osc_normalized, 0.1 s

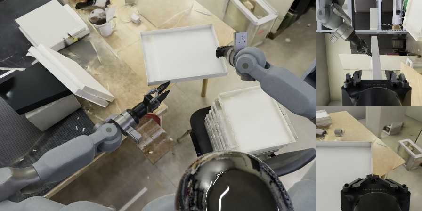R 705 -222 259, 77 6 -64, 8 -100 0, 2. L 515 11 264, 63 -78 0, 0 0 -100, 60. Camera -25 89 1115, 48 -3 -88, -7 -100 0

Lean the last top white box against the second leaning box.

[0.000, 0.000, 0.000, 0.000, 0.000, 0.000, 1.00, 0.050, -0.072, -0.018, -0.003, -0.002, -0.007, -0.10]
